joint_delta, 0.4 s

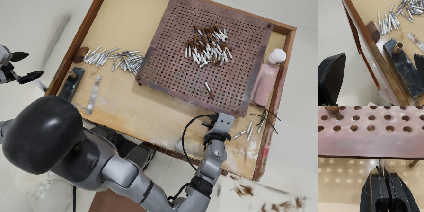R joints 13 -76 -20 -5 74 30 13, 300 -334 25, 82 12 -56, 13 -99 -1, 4. L joints 40 64 106 -36 -62 84 -57, 162 285 139, 77 -29 -57, -34 -94 1, 80. Camera 87 -193 749, 21 9 -97, 44 -90 1

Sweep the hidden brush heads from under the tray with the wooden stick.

R446493568542482501517496
